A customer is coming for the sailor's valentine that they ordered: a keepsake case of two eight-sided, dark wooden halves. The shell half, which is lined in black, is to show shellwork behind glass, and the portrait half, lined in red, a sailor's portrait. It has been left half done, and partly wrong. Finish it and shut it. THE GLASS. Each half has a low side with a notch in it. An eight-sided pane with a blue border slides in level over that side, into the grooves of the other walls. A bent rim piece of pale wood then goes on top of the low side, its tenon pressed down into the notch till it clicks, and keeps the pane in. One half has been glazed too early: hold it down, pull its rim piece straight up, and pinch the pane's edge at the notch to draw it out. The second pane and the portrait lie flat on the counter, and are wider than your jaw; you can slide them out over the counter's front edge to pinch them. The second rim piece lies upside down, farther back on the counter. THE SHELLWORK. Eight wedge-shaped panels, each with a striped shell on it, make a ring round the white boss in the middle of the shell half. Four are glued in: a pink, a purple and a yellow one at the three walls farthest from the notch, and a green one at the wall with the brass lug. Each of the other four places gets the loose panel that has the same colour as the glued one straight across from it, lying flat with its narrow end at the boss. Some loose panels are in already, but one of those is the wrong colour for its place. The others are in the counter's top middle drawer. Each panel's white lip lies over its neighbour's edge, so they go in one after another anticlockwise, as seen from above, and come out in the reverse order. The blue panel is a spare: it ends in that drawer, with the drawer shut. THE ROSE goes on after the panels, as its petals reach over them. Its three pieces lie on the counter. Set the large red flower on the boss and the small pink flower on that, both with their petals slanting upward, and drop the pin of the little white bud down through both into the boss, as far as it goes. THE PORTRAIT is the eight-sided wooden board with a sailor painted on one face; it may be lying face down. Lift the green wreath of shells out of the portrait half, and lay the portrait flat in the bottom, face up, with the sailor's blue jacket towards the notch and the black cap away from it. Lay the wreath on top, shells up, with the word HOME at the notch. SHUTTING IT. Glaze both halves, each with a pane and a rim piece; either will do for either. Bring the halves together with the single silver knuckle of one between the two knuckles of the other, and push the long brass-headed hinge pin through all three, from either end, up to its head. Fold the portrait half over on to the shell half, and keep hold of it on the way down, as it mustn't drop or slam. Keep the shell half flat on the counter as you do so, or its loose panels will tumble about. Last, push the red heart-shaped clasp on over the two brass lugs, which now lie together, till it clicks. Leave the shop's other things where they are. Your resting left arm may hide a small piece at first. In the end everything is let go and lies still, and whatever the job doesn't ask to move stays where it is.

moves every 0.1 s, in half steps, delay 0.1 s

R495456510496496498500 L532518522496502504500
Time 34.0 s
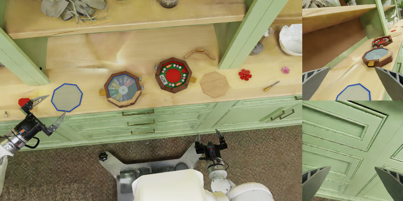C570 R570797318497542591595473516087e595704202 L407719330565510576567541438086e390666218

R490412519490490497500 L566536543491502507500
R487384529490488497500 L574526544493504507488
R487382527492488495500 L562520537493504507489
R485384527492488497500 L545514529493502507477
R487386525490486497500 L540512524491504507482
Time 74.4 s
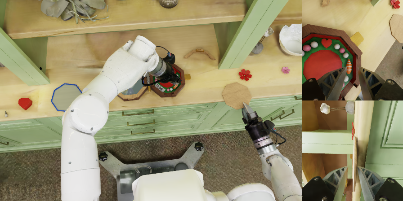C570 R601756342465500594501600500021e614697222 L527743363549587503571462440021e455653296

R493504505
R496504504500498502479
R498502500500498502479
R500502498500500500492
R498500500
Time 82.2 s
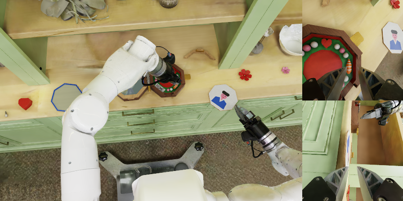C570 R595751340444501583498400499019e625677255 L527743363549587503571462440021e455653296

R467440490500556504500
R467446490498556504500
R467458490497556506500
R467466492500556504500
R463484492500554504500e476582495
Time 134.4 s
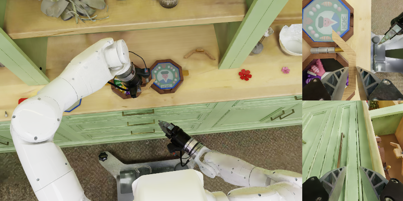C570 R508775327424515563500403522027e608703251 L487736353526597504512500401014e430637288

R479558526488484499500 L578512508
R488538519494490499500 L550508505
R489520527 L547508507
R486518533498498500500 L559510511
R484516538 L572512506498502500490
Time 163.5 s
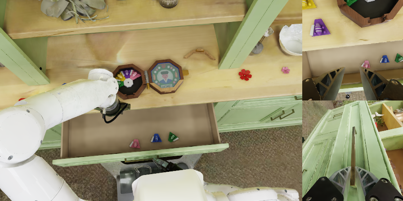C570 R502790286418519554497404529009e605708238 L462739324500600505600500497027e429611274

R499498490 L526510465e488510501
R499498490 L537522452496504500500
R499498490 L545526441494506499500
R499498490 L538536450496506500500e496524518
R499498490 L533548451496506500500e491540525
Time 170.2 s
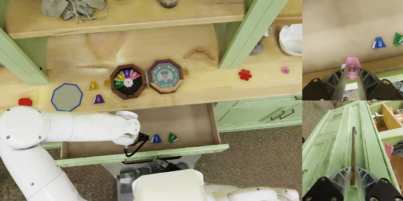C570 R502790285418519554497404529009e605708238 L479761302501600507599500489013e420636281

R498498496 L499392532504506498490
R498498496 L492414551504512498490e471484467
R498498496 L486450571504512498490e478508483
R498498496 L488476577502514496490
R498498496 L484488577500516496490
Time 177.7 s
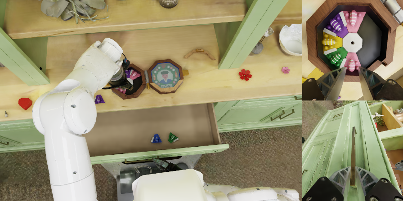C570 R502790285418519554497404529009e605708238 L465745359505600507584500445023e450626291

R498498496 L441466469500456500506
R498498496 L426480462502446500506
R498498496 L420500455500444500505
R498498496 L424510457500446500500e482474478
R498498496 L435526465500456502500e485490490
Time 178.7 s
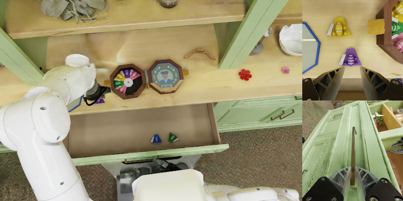C570 R502790285418519554497404529009e605708238 L440746345499600509600500509029e440616283

R498498496
R498498496
R498498496
R498498496
R498498496
R498498496
R498498496 L499510508
R498498496 L496518514
R498498496 L499520512
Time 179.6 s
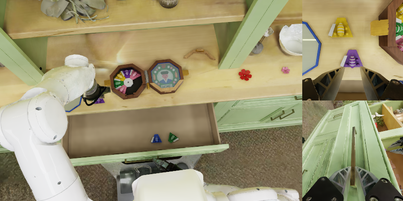C570 R502790285418519554497404529009e605708238 L439748346499600509600500509029e438618283

R498498496 L501512508e481518504
R498498496 L502510504e476518499
R498498496 L502512502
R498498496 L502516502
R498498496 L502516504
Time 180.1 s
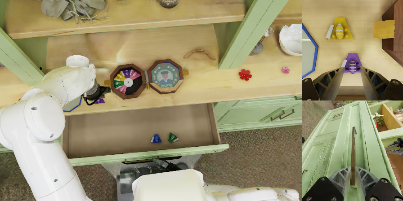C570 R502790285418519554497404529009e605708238 L439751347499600509600500509029e435622284

R498498496 L502510504
R498498496 L502508502e478514498
R498498496 L502506502e474516495
R498498496 L504504500500498498470
R498498496 L504502500500498500470
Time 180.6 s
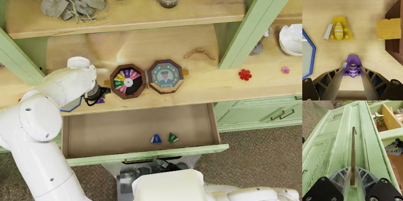C570 R502790285418519554497404529009e605708238 L439754347499600509600500509023e432625284

R498498496 L502500500500498500484
R498498496 L502500500500500500488
R498498496 L502500500500500500488
R498498496 L502502500500500500488
R498498496
R498498496
R498498496
R498498496
R498498496
R498498496
R498498496
R498498496
R498498496 L500470500
R498498496 L500438500
R498498496 L521426512502498498490
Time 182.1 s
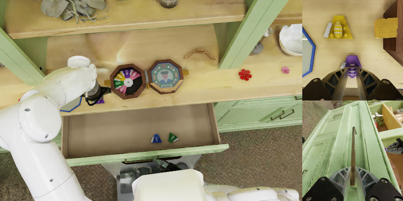C570 R502790285418519554497404529009e605708238 L440751347499600508600500510013e433624284

R498498496 L544434519e503476488
R498498496 L564460521500498498490e508494501
R498498496 L572476526503498494490
R498498496 L570488524500498496490
R498498496 L543492515
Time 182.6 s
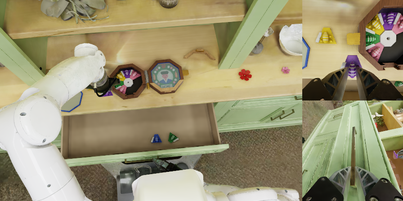C570 R502790285418519554497404529009e605708238 L452740351501600509599498513013e434620283

R498498496 L549498515501498494490
R498498496 L554502518
R498498496 L564504519501496494490
R498498496 L549504515501498494490e485550510
R498498496 L537506512501498494490
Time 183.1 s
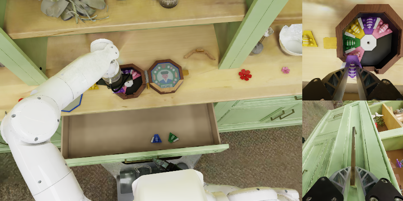C570 R502790285418519554497404529009e605708238 L465740355502600509599496514013e430631286

R498498496 L527508511
R498498496 L525508509
R498498496 L521506508e495532506
R498498496 L515504508500498498490e490534503
R498498496 L515504506
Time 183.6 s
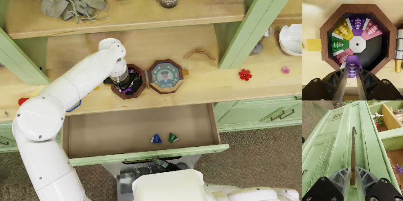C570 R502790285418519554497404529009e605708238 L471742357504600509599495515013e431638288

R498498496 L509504507
R498498496 L511502507
R498498496 L513504506e494532501
R498498496 L508502505e486538498
R498498496 L504502502
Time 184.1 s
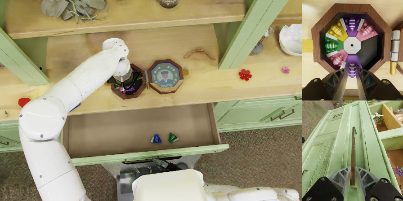C570 R502790285418519554497404529009e605708238 L474743358504600509599495516013e431643289

R498498496 L498496502
R498498496 L496496502
R498498496
R498498496
R498498496
R498498496
R498498496
R498498496
R498498496
R498498496 L500506500
R498498496 L500512500
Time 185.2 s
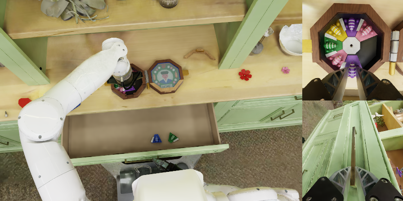C570 R502790285418519554497404529009e605708238 L474743359505599509599494516012e430646289

R498498496 L502518498
R498498496 L500520498e488534497
R498498496 L500518498500498498490e486538496
R498498496 L505518494
R498498496 L503518494
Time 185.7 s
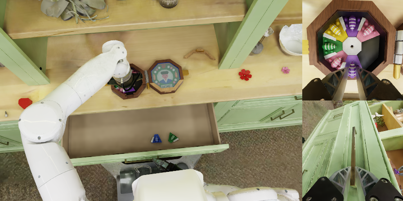C570 R502790285418519554497404529009e605708238 L474746359505599510598494516012e428650289

R498498496 L505518494
R498498496 L502512496
R498498496 L503512494e492528495
R498498496 L503516492e490532495
R498498496 L507514491
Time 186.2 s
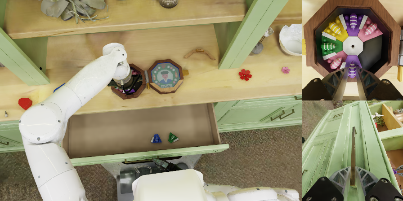C570 R502790285418519554497404529009e605708238 L474749358505599510598494516013e428654288

R498498496 L505512494
R498498496 L502514498
R498498496 L502514496
R498498496 L500508498e498520498
R498498496 L498506498500500502490e498520498
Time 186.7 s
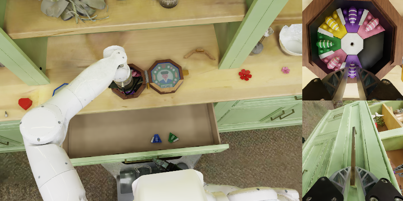C570 R502790285418519554497404529009e605708238 L474751357505599510598493516013e427656288

R498498496 L498506498
R498498496 L496504498500500502490
R498498496 L498506498499500508490
R498498496 L500510500498500514490
R498498496 L500508500497500510490
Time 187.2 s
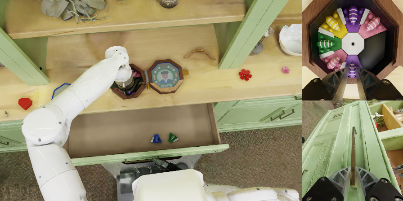C570 R502790285418519554497404529009e605708238 L474752357501600510599497516013e428659288

R498498496
R498498496 Le500510498
R498498496 Le498510498
R498498496
R498498496
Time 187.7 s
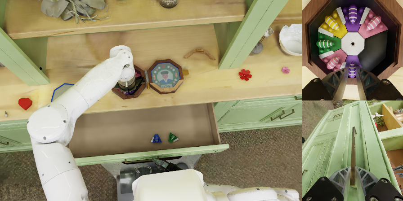C570 R502790285418519554497404529009e605708238 L474753357498600509599500516013e430659289

R498498496
R498498496
R498498496 L500502500500498500514
R498498496 L500502500500498500511
R498498496 L500502498500500500508
R498498496
R498498496
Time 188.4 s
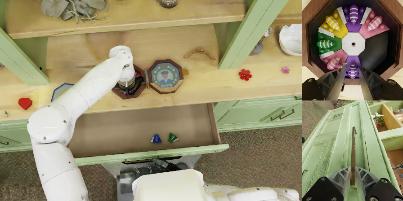C570 R502790285418519554497404529009e605708238 L474753357498600509599500516022e430659289

R498498496
R498498496 L500468500
R498498496 L500434500
R498498496 L481426508
R498498496 L461440510
R498498496 L439466509502502500500
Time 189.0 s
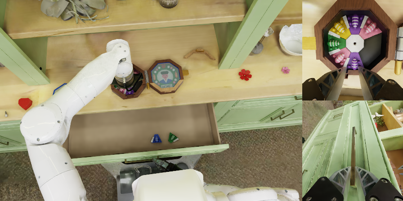C570 R502790285418519554497404529009e605708238 L472743357498600508599500516022e428655288

R498498496 L433482509
R498498496 L429492506500502500500
R498498496 L429494508500502500507
R498498496 L426496512500502500507
R498498496 L426498510
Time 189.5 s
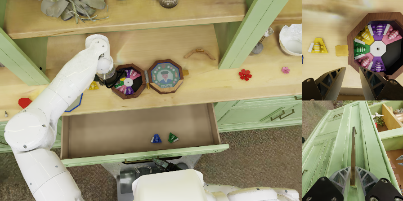C570 R502790285418519554497404529009e605708238 L455739359498600508599501512027e420653284

R498498496 L433508509
R498498496 L441518506500500498500
R498498496 L449522504
R498498496 L466514502e498468498
R498498496 L465508504502502502500
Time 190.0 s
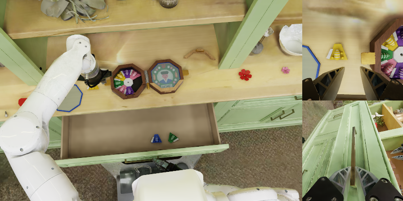C570 R502790285418519554497404529009e605708238 L441743360500600508599499512029e417653281

R498498496 L473508505
R498498496 L474510501
R498498496 L480508502
R498498496 L484506502e511480507
R498498496 L488504503e511482507
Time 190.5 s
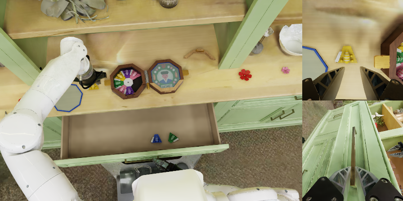C570 R502790285418519554497404529009e605708238 L435745361500600509599499511029e417648282

R498498496 L483502504
R498498496 L485504504
R498498496 L488504503
R498498496 L494504499e510490505
R498498496 Le510488505
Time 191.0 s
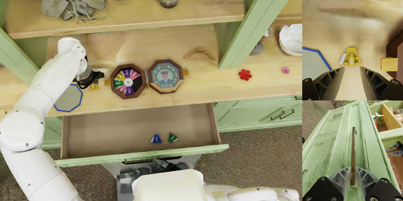C570 R502790285418519554497404529009e605708238 L432747361500600509599499511029e418646282

R498498496 L498496504
R498498496 L502496504
R498498496
R498498496
R498498496
